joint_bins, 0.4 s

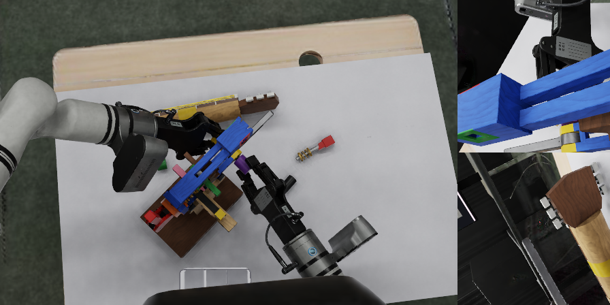R joints -21 129 -138 -40 9 -58 110, 278 -35 164, 88 44 -15, -34 38 -86, 34. L joints -45 -102 129 40 62 59 341, 335 14 170, -4 -75 -66, -49 59 -64, 21. Camera 147 14 1018, 19 -2 -98, -11 -99 0

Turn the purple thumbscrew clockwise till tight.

134 128 118 134 145 122 122 138 128 128 128 128 128 128 128 0
